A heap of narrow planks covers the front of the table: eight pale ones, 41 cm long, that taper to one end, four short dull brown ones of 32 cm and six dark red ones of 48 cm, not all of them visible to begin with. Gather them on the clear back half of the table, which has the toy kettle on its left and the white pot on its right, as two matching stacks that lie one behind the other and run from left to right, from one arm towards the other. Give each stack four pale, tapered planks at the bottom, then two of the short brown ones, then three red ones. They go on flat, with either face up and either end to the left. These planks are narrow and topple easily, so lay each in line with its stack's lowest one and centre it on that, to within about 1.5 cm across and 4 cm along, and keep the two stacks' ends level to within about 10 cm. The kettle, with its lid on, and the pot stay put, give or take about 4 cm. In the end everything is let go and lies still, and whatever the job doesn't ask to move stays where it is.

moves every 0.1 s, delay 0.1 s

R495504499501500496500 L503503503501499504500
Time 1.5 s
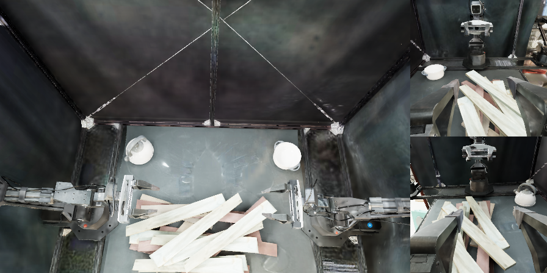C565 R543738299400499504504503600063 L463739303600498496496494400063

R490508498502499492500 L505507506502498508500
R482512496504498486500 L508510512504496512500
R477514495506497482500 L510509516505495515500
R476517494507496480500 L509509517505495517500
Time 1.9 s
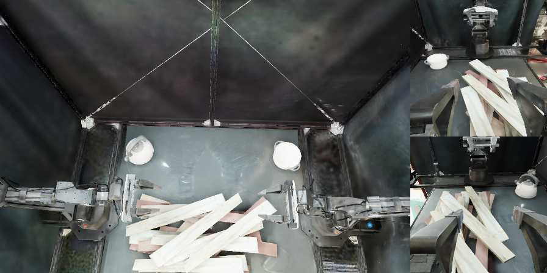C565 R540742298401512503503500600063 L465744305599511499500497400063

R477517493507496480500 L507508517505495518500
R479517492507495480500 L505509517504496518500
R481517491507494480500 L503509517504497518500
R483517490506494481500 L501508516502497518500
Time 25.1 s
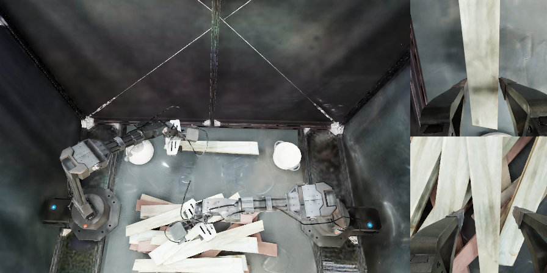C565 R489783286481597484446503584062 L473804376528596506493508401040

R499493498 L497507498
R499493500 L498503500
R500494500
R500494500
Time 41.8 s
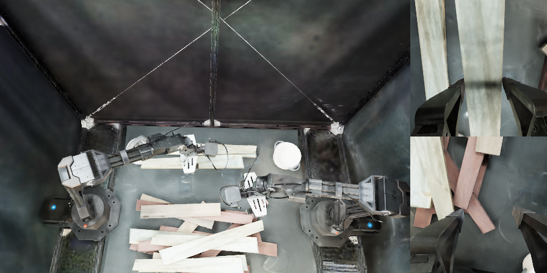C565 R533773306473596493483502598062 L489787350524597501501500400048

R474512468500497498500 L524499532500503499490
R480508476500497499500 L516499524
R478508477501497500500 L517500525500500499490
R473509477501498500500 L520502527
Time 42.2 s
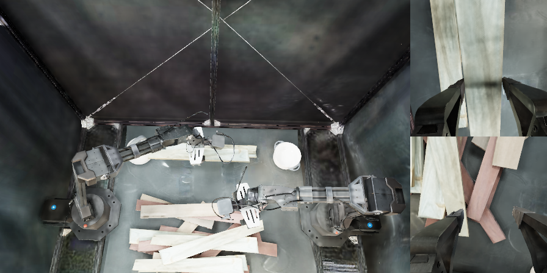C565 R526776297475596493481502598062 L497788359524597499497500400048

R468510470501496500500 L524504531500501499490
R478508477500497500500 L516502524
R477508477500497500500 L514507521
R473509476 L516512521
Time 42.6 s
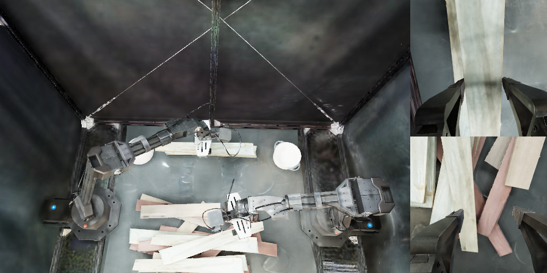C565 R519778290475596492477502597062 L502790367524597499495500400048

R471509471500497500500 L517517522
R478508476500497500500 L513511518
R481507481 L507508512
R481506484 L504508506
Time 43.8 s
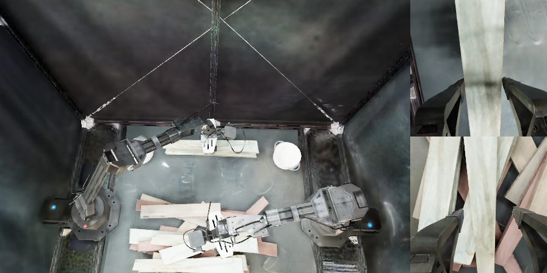C565 R504782275475597491474502597062 L508801373525597499495500400048

R493503493 L499504501
R496502495 L499502501
R497501497 L498501501
R497502497 L498500501
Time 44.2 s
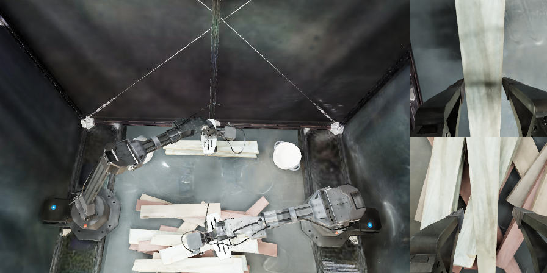C565 R503783274475597491474502596062 L508802373525597499495500400048

R498502497 L499501501
R497501497 L499501501
R498501497 L498499502
R499501498 L498499502
hold
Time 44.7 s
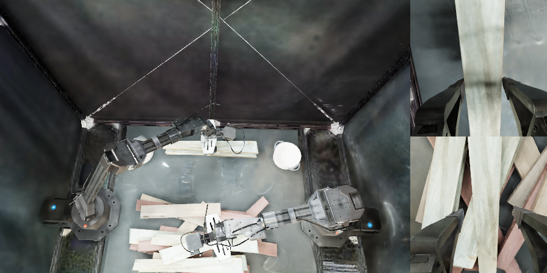C565 R503783273476597491473502596062 L507802373524597499496500400048

hold
L501498500
L501498500
L501498499
L501498500
L501498500
hold
L501498500
R499509501 L503502499
R499517501 L504506498
R499524501 L504511498
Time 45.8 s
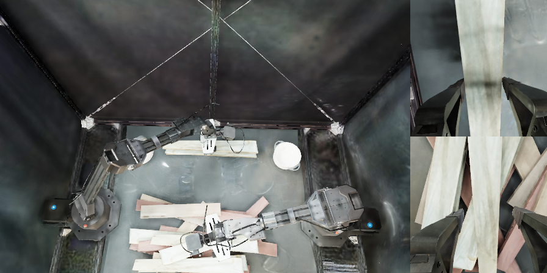C565 R502784273475596491474502596062 L508803374525597499496500400048

R501526502 L503514498
R502524502 L502516497
R502520502 L501516496
R503514503 L500514495
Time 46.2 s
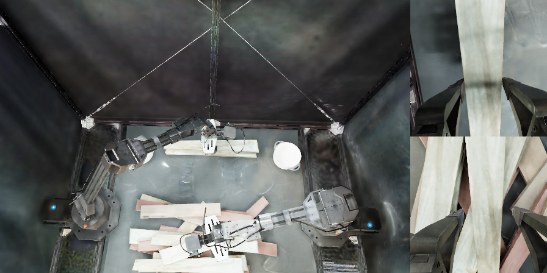C565 R501791273475596491474502596062 L509804375526597500496501400048

R503512502 L500513495
R503511502 L500513495
R503512502 L500514495
R503512502 L500513495
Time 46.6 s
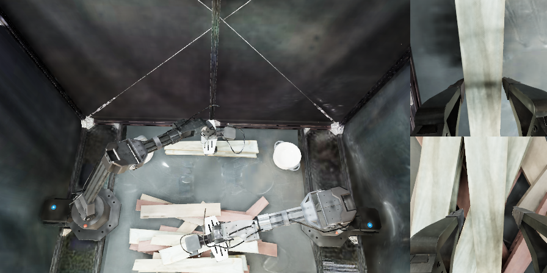C565 R501794273475596491474502597062 L509806375526597500496501400048

R503512503 L500514495
R503511503 L500514495
R503508502 L500512495
R504506503 L500510495
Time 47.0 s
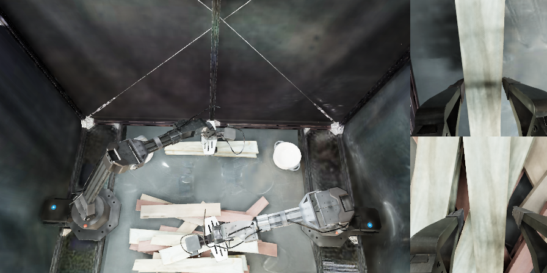C565 R501797273475596491474502597062 L509807375526597500497501400048

R504505503 L500509495
R503503502 L500509495
R503503502 L500507495
R503503502 L500504497
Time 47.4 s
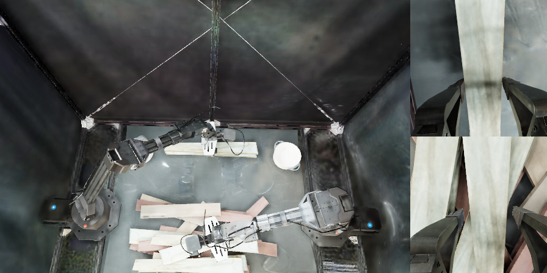C565 R501797273475596491474502597062 L508809374525597500496500400048

R503503502 L501501498
R501501502
hold
hold
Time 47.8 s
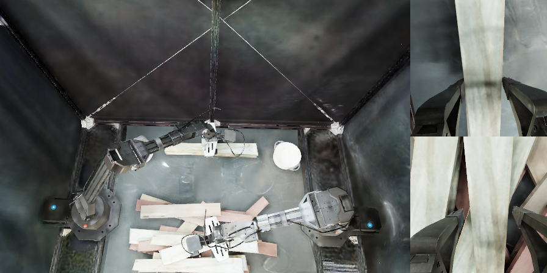C565 R502798273475597491473502596062 L509810373525597499496500400048

hold
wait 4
R500501499500499500473 L500500501501499500517
R500500500500499500473 L500500500501499500517
R500501500500500500485 L500500500501500500512
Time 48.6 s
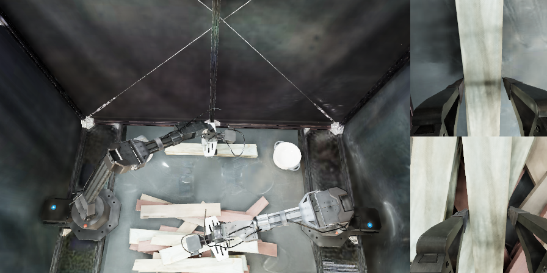C565 R502798274475597491473502596047 L509810373525597500496501400061

R500501500500500500489
R500500500500500500489
R500499500500500500489
hold
R500489500 L500485500
R501479501 L500472500
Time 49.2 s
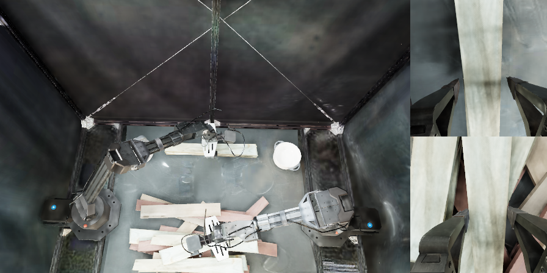C565 R502798274476597491473502596047 L508810373524597499496500400062

R504472509500501500490 L496459498
R505468517 L494448496502500497500
R506466523500502503490 L492445494502500496500
R505475517500502503490 L492462495
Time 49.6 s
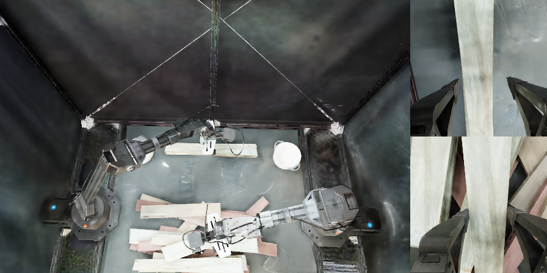C565 R505791279477597492474502597047 L506798371524597499496500400062

R509484519500502502490 L485471490
R512488523500502501490 L477474485
R514488528500503501490 L472470482
R510490522500503501490 L480476486
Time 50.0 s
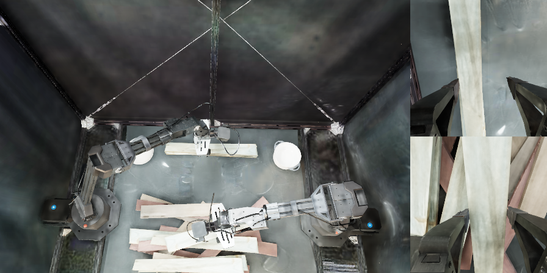C565 R508789285477597492477502597047 L500791368524597499496500400062

R511492522500503502490 L478481485
R513494524500503501490 L473484482
R514493528499503502490 L469482480
R510493523499503501490 L477485485
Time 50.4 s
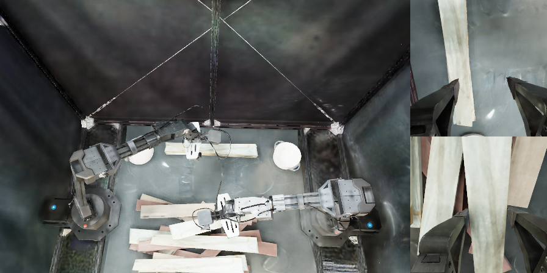C565 R513788293477597493480502598047 L491785362524597499496501400062

R508494523500503501490 L477488484
R509495525500502501490 L473490480
R510496529500502501490 L469487477
R507495524500503502490 L477491482
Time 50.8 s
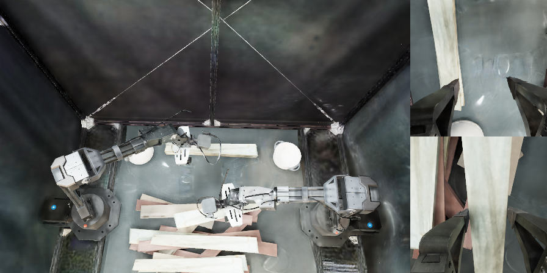C565 R517787304476597494484502599047 L480781354525597500496501400062

R505495524500503502490 L478493481
R503495526500503501490 L475493476
R504496532500504501490 L472491472500501500500
R502496526500503501490 L480494480
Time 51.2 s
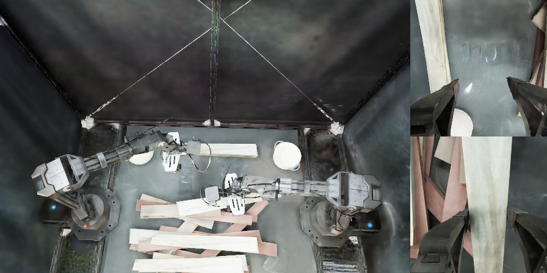C565 R519787314476597495488502599047 L472777346526597500495501400062

R499495525500503501490 L482496477
R496495526500502501490 L482497471
R494496532500503501490 L481496465
R495498525 L486499474
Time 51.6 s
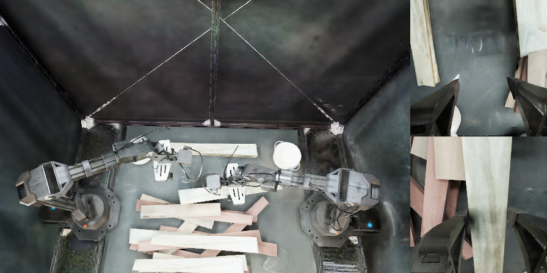C565 R520786322475597496491502600047 L466775338526596500496501400062

R492497526499503501490 L491501472
R489497527500502501490 L495502468
R487497532500503501490 L496502460
R491497526500503501490 L497503471
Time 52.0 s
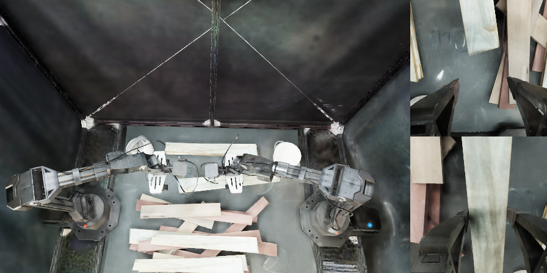C565 R518787331475597497495502600047 L463774327526596500496501400062

R489497525500503501490 L503505473
R486497526500502501490 L508508470
R483497531500503501490 L512509463500502501500
R487496525 L509509472
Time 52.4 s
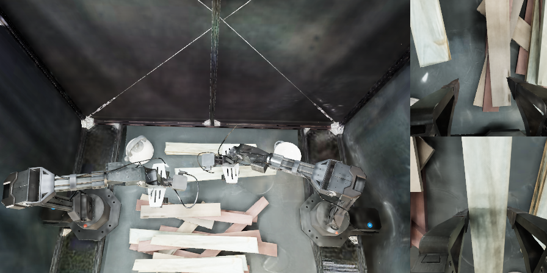C565 R515787341475597497498502600047 L464774315528596500496501400062

R488496525500503501490 L513512475
R486496527500502501490 L518514475
R484496531500503501490 L523514469
R487495525 L520509476
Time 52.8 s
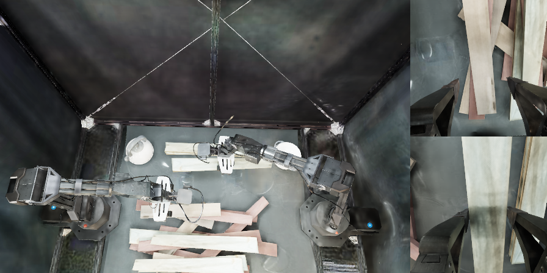C565 R512787350475597498502503600047 L468777305526596499495501400062

R487496525 L523508478
R485497527501501501490 L528510477
R484497532 L531512472
R488495525 L524509479
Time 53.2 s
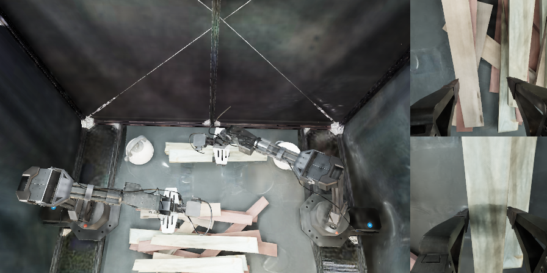C565 R508788359476597498504503600047 L475780295526597499494501400062

R489498524 L525509480
R486500526 L529511479
R485501528 L533513476
R489499523 L526510481
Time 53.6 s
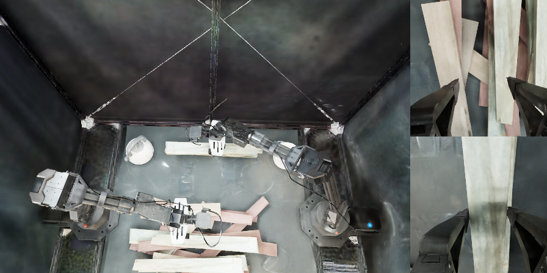C565 R504790368476597499505503600047 L483784287526597499494501400062

R493501514 L523508484
R494502507 L522508486
R494501504 L520507487
R493500503 L518506490
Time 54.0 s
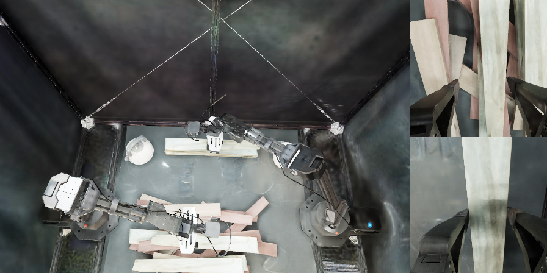C565 R503793372476597498505503600047 L490786281526597499494501400062

R494498503 L515505492
R495497503 L513504493
R495496503 L512503495
R495497503 L511503495
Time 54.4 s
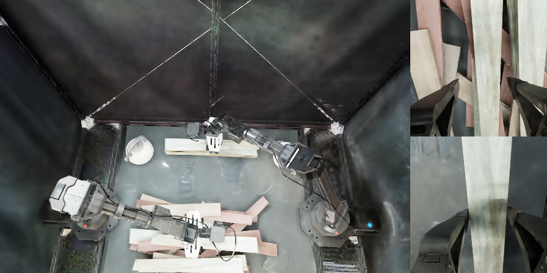C565 R502795373476597498505503600047 L494788278526597499494501400062

R496497503 L511504496
R496497504 L510504495
R496495503 L509503496
R496495502 L507501498
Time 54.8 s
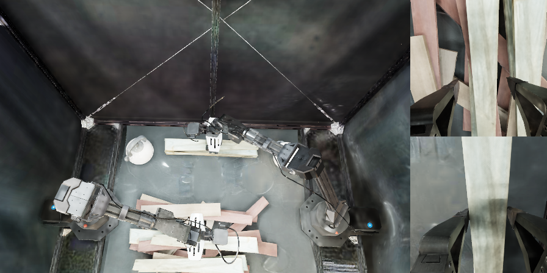C565 R502796373476597499505503600047 L496789276526597499494501400062

R496493502 L505502500
R496493502 L504501501
R496492502 L505501501
R496492502 L503501501
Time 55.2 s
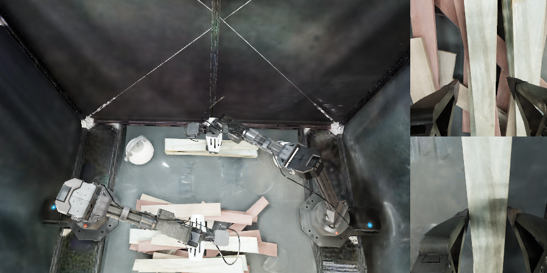C565 R502796373476597498505503600047 L496789276526597500494501400062

R497493502 L502501501
R498495502
R499496500
R500498500
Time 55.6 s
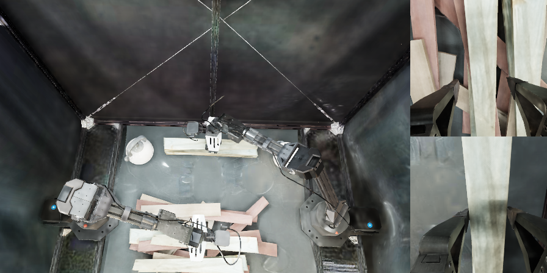C565 R501795374475597499505502600047 L497789276526597500494501400062

R500498500
R500498500
R500498500
R500498500
R500498500
R500498500
hold
R500503500 L503508499
R501508501 L507515497
R501512501500501500490 L507521498
R502514500 L506521498
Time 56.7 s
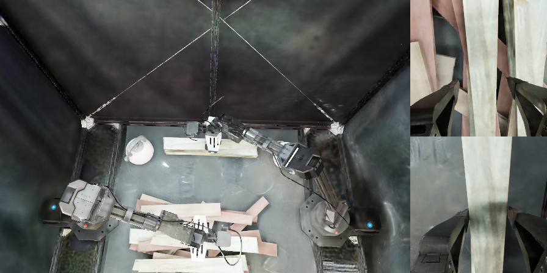C565 R501796374474597500505501600047 L498792275526597500494502400062

R502515499 L503520499
R503515498 L500519500
R503514498 L498514500
R503514498 L496513501
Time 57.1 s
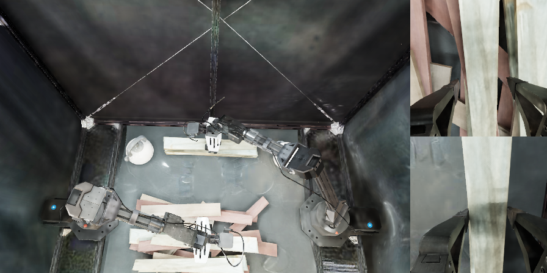C565 R501797375473596501505501600047 L501798274527596499494501400062

R503515498 L496513501
R503517498498501498490 L495513501
R504518498498500498490 L495513501
R504518498498500498490 L495513502
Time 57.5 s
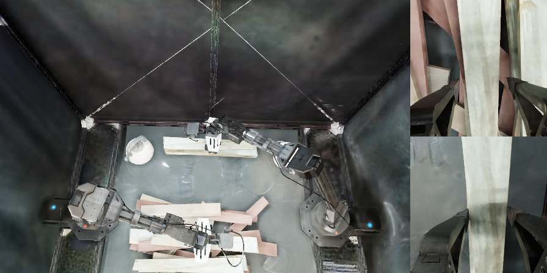C565 R501798375472596501505500600047 L501801274527596499494501400062

R504518498498500497490 L495513502
R503517497498501497490 L495509502
R503514497498501498490 L495507502
R503512498 L495505502
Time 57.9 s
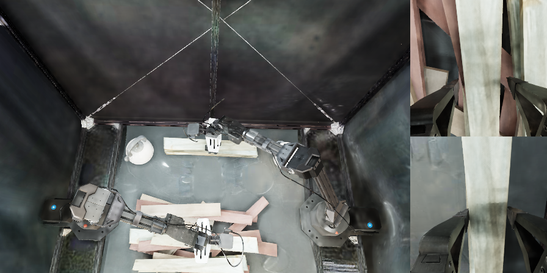C565 R501800375473596501505501600047 L501803274527596499494501400062

R503512497 L494505502
R503512497498500498490 L494504501
R504512497498500497490 L495504501
R503510498 L496502501
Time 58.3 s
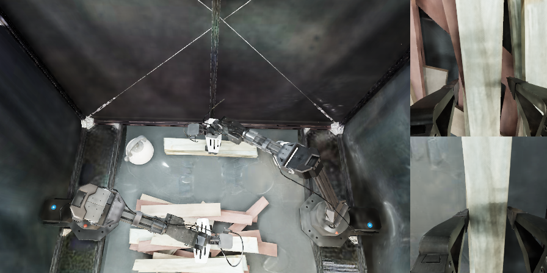C565 R501801375473596500506501600047 L500804274527596500494501400062

R502506499 L498501501
R501503499
hold
hold
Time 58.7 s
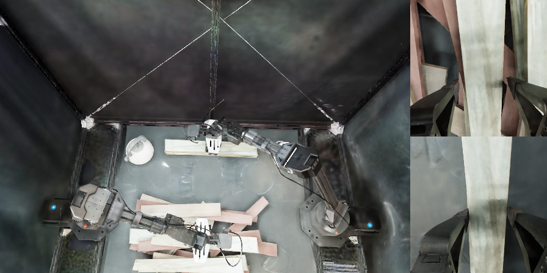C565 R502803374475597499505502600047 L500805275526597500494502400062

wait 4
R499500500500500500517 L501499500500501499473
R499500500500500501517 L500500499500501499473
R499500501500500501512 L500499500500500500484
R499500500 L500499500500500500489
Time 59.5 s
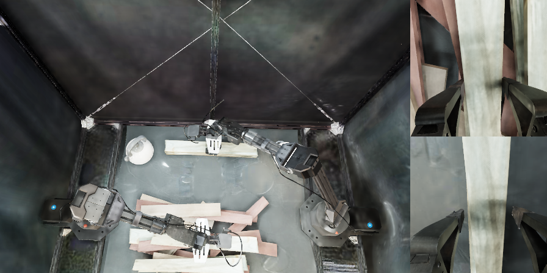C565 R502803374475597499505502600062 L500805275526597500494501400047

L500499500500500500489
L500499500500500500489
hold
R501487500 L501491500
R502473499 L500483500
R513457487 L499471504
